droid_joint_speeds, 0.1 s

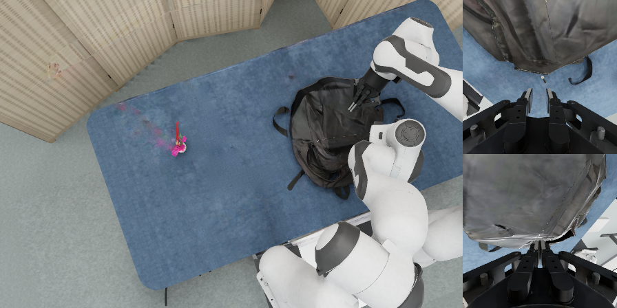R joints 6 12 -7 -122 30 105 15, 461 -152 182, -37 48 -79, -92 -29 26, 1. L joints -67 8 9 -134 -27 158 -144, 307 -243 174, 3 -34 -94, 90 -39 17, 21. Camera 248 360 1383, 15 -5 -99, -31 -95 0

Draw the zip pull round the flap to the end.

[0.00, 0.00, 0.00, 0.00, 0.00, 0.00, 0.00, 1.00, -0.01, 0.00, 0.01, 0.00, -0.01, 0.00, 0.01, 0.75]
